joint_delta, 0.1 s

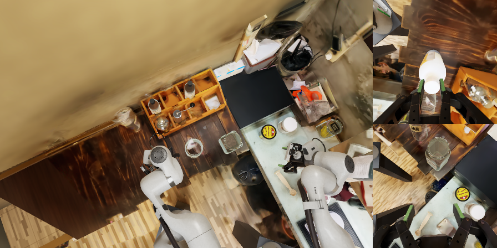R joints -5 -5 15 -113 31 111 -88, 527 -92 265, 0 47 -88, 100 0 0, 83. L joints 65 -42 -31 -142 -20 104 -103, 326 472 222, 0 0 -100, 48 88 0, 33. Camera 282 342 1552, 20 6 -98, 31 -95 0

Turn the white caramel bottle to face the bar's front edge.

R500500500500500500500501 L502498497499499500503467
